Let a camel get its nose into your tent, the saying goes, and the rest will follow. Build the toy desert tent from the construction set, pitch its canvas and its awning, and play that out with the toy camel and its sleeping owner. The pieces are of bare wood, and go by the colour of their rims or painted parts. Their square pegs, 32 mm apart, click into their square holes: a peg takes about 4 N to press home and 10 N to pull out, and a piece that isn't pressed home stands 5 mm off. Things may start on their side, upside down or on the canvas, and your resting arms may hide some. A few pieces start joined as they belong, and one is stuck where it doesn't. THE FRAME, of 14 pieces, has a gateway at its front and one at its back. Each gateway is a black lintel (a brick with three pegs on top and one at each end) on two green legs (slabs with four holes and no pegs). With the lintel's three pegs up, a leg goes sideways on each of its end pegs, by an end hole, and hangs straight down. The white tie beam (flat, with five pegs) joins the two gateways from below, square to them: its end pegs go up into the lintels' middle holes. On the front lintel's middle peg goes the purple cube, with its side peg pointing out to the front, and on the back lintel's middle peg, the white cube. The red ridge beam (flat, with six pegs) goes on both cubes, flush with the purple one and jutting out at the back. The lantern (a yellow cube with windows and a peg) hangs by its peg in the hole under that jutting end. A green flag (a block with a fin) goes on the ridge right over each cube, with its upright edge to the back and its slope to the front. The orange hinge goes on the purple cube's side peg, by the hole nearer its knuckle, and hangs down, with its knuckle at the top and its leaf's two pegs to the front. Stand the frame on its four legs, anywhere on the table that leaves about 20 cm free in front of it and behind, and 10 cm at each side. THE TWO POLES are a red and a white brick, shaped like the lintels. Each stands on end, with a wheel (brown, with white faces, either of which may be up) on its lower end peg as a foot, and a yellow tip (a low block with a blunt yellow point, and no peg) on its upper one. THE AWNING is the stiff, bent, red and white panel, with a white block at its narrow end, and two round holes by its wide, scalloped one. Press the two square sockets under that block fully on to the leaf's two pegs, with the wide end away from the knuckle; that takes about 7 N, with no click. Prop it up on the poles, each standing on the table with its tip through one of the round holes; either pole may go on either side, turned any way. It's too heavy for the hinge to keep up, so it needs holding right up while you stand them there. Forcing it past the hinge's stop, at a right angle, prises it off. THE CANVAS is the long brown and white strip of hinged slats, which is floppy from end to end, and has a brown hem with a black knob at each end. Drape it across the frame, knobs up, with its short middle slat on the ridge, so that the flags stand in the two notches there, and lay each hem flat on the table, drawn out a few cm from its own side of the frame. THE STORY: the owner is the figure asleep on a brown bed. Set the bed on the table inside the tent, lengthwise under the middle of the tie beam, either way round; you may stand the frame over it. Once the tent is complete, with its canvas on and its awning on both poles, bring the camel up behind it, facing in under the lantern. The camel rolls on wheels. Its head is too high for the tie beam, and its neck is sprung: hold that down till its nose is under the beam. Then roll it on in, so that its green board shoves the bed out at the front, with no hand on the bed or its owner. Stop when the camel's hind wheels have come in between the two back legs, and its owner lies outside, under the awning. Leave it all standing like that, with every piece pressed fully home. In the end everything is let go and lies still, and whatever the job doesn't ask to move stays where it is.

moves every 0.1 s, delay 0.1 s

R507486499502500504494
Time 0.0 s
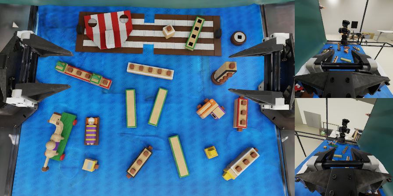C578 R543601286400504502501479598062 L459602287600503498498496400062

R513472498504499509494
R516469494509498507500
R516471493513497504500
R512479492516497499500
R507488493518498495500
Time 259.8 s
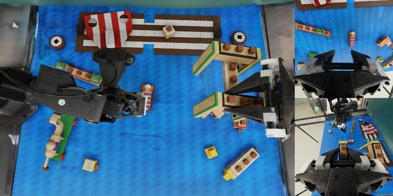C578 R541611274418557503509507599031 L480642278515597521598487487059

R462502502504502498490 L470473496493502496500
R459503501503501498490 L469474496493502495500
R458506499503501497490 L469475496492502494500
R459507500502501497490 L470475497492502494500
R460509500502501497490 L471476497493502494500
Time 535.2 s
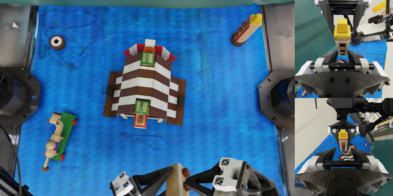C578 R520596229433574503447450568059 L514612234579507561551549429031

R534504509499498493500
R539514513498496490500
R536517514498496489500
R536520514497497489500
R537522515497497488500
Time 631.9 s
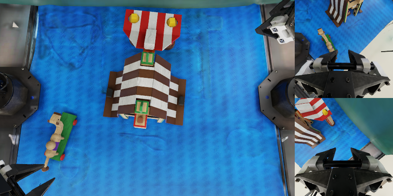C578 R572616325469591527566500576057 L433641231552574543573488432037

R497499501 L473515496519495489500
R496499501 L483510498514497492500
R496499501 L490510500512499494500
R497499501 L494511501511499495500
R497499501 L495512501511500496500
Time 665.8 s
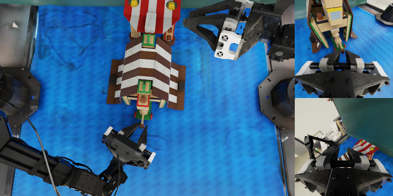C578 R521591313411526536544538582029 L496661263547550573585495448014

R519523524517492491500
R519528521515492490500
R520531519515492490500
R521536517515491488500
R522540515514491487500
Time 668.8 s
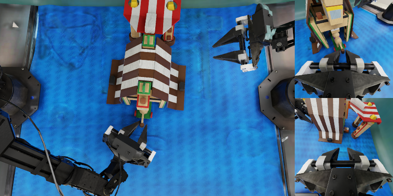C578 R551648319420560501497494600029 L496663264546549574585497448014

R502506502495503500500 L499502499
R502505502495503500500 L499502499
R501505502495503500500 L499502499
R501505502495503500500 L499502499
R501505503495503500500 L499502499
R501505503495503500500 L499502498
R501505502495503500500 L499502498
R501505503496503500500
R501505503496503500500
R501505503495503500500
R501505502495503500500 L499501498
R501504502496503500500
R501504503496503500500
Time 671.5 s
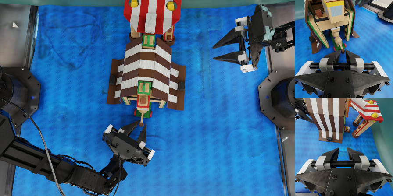C578 R551649319420560501497494600029 L496664265547550573585497448014

R500504503496503500500 L501497503
R500503503495503501500 L501498503
R500503502495503501500 L501497503
R500503503495503500500 L501497503
R500503503496503500500 L501498503
R500503503496503501500 L501498503
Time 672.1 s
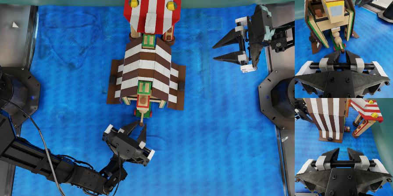C578 R551649319420560501497495600029 L496664265547550573585497448014

R500503503496503501500 L501497503
R500503503496503500500 L501497503
R501504503496503500500 L501497503
R500504503496503500500 L501497503
R500504503496503500500 L501498503
R500503503496503500500 L501497503
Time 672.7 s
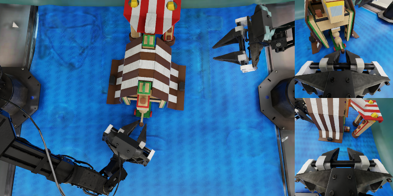C578 R551649319420560501497494600029 L496664265546550573585497448014

R500503503496503501500 L502498502
R500503503496503501500 L501498502
R500503502496503501500 L501498501
R501504502495503500500 L501497501
R501504502495503500500 L501498500
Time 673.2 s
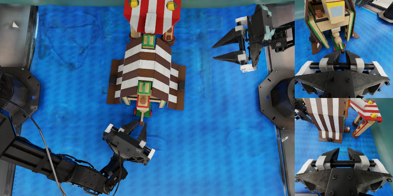C578 R551649319420560501497494600029 L496664265546550573585497448014

R491507513494502502533 L501498500500501500526
R482509525493501505533 L500498501501501500526
R475511534493502508520 L499497497500500500516
R474513538494503509500 L497496493
R477513533495503508500 L496495491
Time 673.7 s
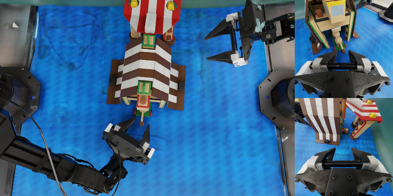C578 R544653327417555497495498600061 L495665266545550574586498449040

R477513533497504509500 L494493483
R475514534498504510500 L492490475
R477514532498504509500 L493489472499502498500
R477515525498504507500 L492488471499502498500
R475516519499503506500 L490488471499502498500
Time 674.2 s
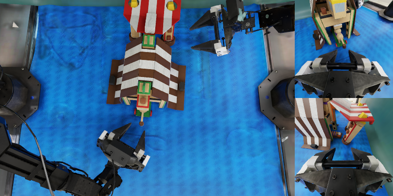C578 R535658338411546498496497600061 L491663259545550574586499449040

R474517510498502504500 L483482475498506500523
R475515505498502502500 L477478479498510502523
R485510504498502502500 L475475489497515505512
R493506504498502501500 L475477497496518507500
R498503506498503501500 L478480505495520507500
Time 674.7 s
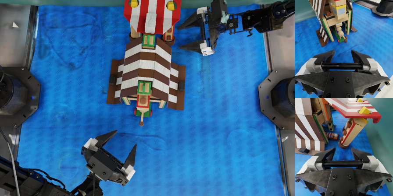C578 R527663339410544498496497600061 L481656253553555565577502436062

R499502505498503501500 L480483510495520508500
R499502505498503501500 L482486514494521508500
R499502505498502501500 L484487517493520507500
R499502504 L485489523493520506500
R499502504 L486491525493520505500
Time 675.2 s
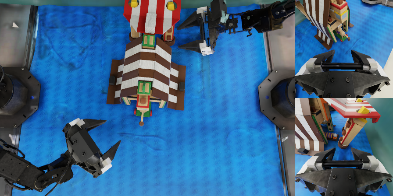C578 R527663340410544498496497600061 L473650259562567541553503416062

R499502504498502501500 L486493529493520503500
R499502504498502501500 L487494531493520501500
R499502504498502501500 L487495534494518499500
R499502504498502501500 L488496534495517498500
R499502504498502501500 L489499535497514497500
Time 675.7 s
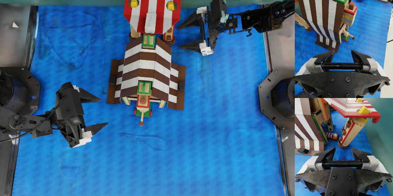C578 R527663340410544498496497600061 L467646273569571518530495405062

R499502504498502501500 L491500535498511495500
R499502504498502501500 L493501534500509495500
R499502504498502501500 L494502534501508495500
R499501503 L496503534502505496500
R499500504 L497503534501504496500
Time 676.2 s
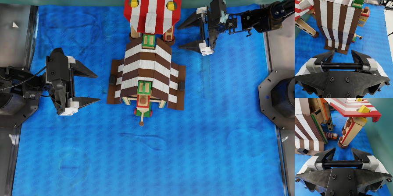C578 R527663340410544498496497600061 L462645292577564507514494401062

R500501503 L499507533501504497500
R500501503 L499510534502504499500
R499501503 L501511536502504499500
R500501503 L504508537501503498500
R500501503 L505504525499502498500
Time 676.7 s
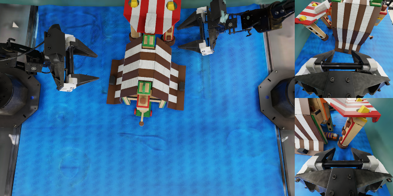C578 R527663340410544498497497600061 L461648308580560507510498401062

R500501503 L508503526499502496500
R500501503 L511504531500505495500
R500501503 L510503531499502495500
R500500503 L511504533499503494500
R500500502 L513506534499505493500
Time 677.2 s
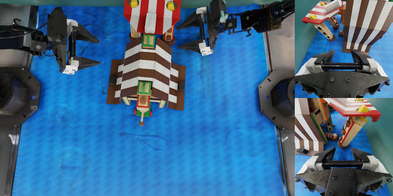C578 R526664340410543498497498600061 L462651320582556503505498400062

R500501502 L512505534499504493500
R500500502 L514508535499504492500
L517511535499506491500
L516510531499505492500
L518512529499504492500
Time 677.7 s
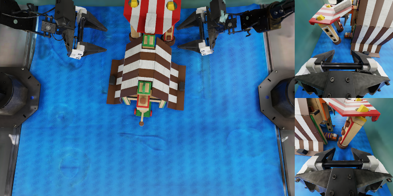C578 R526664340410543498497498600061 L466656334588548497498497400062

R501501500 L522513525500505493500
R501501500 L521512522500504494500
R502501500 L520510516500502495500
R502502499 L520508509500501496500
R503502499 L519506506501501497500
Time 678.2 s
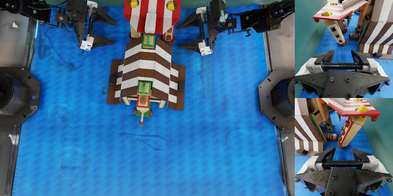C578 R526664340410543499498498600061 L472662342590543493494497400062

R503502498 L517504502501502497500
R503502498 L515503502
R503503498 L514503501
R503503498 L514502501
R503502497 L513502501
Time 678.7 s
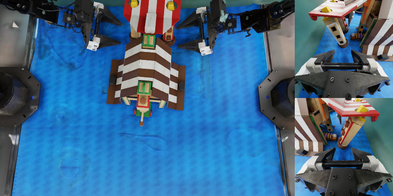C578 R526664340410543499498498600061 L476664342590543492493497400062

R503502498 L513503501
R503503498 L511502501
R503502498 L509501501
R503502498 L508499501
R503502497 L507498502
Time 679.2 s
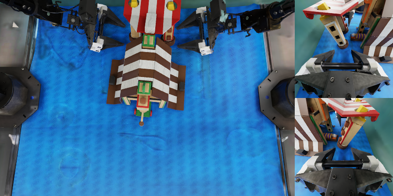C578 R526664340410543499498498600061 L478666342590542492493497400062

R503502497 L506498502
R503503498 L506498501
R503502497 L506498501
R503502498 L506498501
R503502497 L506498501
R503502498 L506498501
R503502498 L506498501
R503503498 L506498501
R503502498 L506498501
R503502498 L506498501
R503503498 L506498501
R503502498 L506498501
R503502497 L506498501
R503502497 L505498500
R503502498 L503498500
R503502497
